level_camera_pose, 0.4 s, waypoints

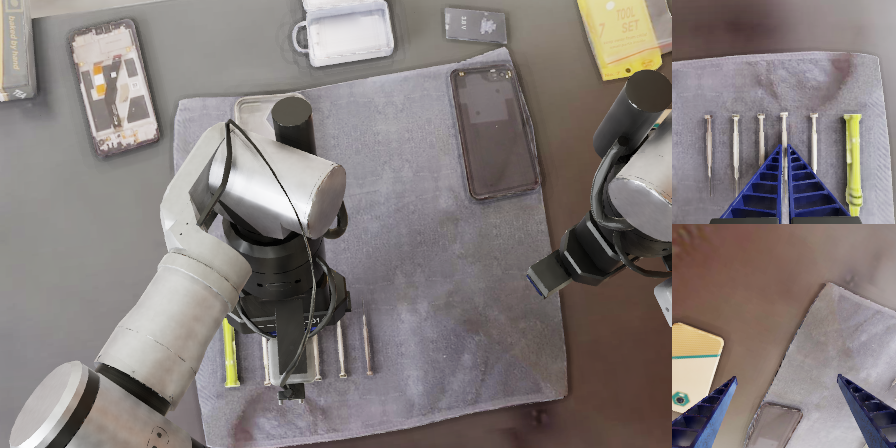R 253 1012 222, 1 99 -13, -85 -6 -53, 103. L -45 1098 152, 5 90 -43, -100 1 -10, 7. Camera 1117, 0 97 25, 100 0 0
R563753306501599487415494447103 L489775288505590457400501490007

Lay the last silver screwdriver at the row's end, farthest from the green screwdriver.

L488775288505590457400501490020
